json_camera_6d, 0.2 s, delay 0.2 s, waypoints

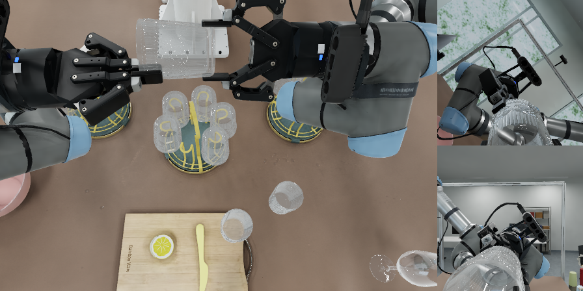R -86 -93 366, 99 -8 11, 12 91 -40, 7. L -17 -127 380, -100 3 -8, 1 -86 -51, 68. Camera 815, 7 -41 -91
{"right": {"position": [-0.086, -0.093, 0.366], "rotation": [0.068, -0.406, -0.911, 0.119, 0.910, -0.397], "gripper": 0.007}, "left": {"position": [-0.017, -0.127, 0.380], "rotation": [0.084, 0.513, -0.854, 0.013, -0.858, -0.514], "gripper": 0.068}}

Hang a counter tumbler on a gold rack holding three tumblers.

{"right": {"position": [-0.085, -0.095, 0.364], "rotation": [0.065, -0.404, -0.912, 0.123, 0.910, -0.395], "gripper": 0.043}, "left": {"position": [-0.019, -0.129, 0.379], "rotation": [0.081, 0.506, -0.858, 0.017, -0.862, -0.507], "gripper": 0.027}}
